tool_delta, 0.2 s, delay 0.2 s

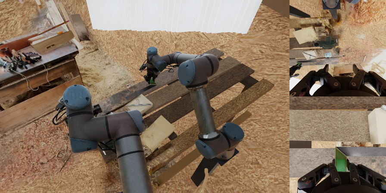R 55 1012 1085, 0 100 0, -83 0 -55, 42. L -270 650 450, -24 90 37, -86 -1 -52, 88. Camera 1056, 0 74 67, 100 0 0

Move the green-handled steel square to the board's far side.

R503488501500500500459 L500500500500500500501
